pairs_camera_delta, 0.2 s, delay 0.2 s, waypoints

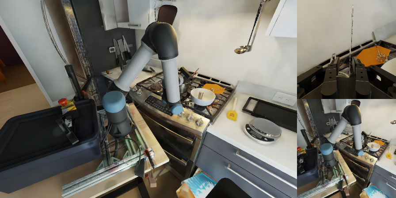R 340 -177 955, 77 -25 59, 54 75 -38, 27. Camera 617, -3 -82 -57

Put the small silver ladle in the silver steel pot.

position x=-15 y=+4 z=-12 rotation rx=-0.2 ry=-0.1 rz=-0.2 grip=+21
